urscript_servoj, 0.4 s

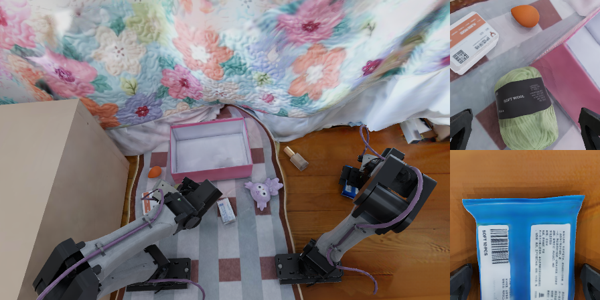R joints -45 106 52 -16 -8 -21, 276 -470 7, 33 -13 -94, -38 -93 0, 90. L joints -47 65 34 -46 -40 -102, 209 163 118, 58 31 -75, 75 -56 35, 90. Camera -80 8 890, 51 0 -86, -4 -100 -2
servoj([-0.7808, 1.8551, 0.9084, -0.2861, -0.1348, -0.3704]) # right
rq_move(0) # right
servoj([-0.8271, 1.1304, 0.5864, -0.8097, -0.6949, -1.7886]) # left
rq_move(0) # left

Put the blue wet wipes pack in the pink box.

servoj([-0.7808, 1.8555, 0.9085, -0.2858, -0.1361, -0.3692]) # right
rq_move(113) # right
